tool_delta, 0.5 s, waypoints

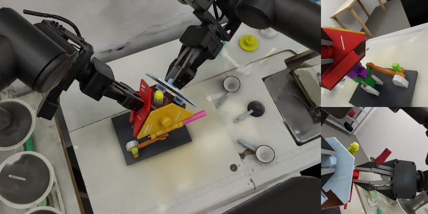R 34 569 274, -56 28 -78, -48 66 58, 22. L -58 589 232, 74 62 -25, -26 61 75, 22. Camera 799, 0 94 35, 100 0 0

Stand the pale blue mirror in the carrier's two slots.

R500502504498498499478 L500500500500500500478
